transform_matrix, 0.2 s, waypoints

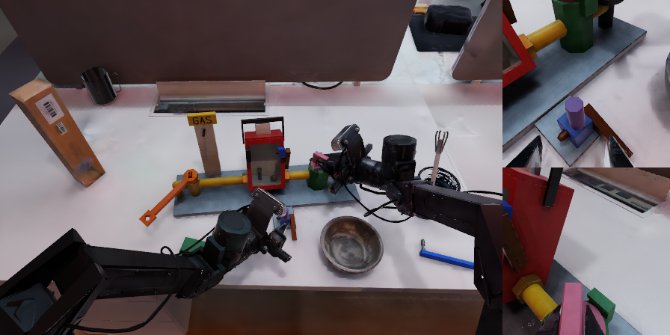R 515 -120 108, 58 75 -32, 79 -61 -1, 12. L 366 -11 68, 71 -55 -44, -61 -79 0, 35. Camera 0 1 707, 63 7 -77, 6 -100 -4
right matrix: 0.198 0.793 0.576 0.515 0.246 -0.609 0.754 -0.120 0.949 -0.007 -0.316 0.108; gripper: 0.012
left matrix: 0.346 -0.615 0.709 0.366 -0.265 -0.789 -0.555 -0.011 0.900 0.004 -0.435 0.068; gripper: 0.035

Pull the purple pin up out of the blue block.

right matrix: 0.152 0.875 0.459 0.514 0.274 -0.484 0.831 -0.120 0.950 -0.001 -0.313 0.110; gripper: 0.000
left matrix: 0.337 -0.614 0.714 0.367 -0.257 -0.789 -0.557 -0.011 0.906 0.005 -0.424 0.071; gripper: 0.036
